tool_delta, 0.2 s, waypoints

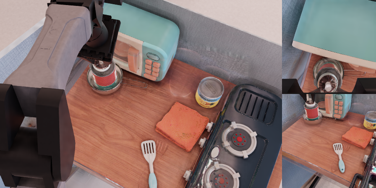R -101 631 412, 8 92 37, 98 0 -22, 35. Camera 749, 0 89 46, 100 0 0

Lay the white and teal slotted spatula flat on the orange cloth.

R474525447502499494501
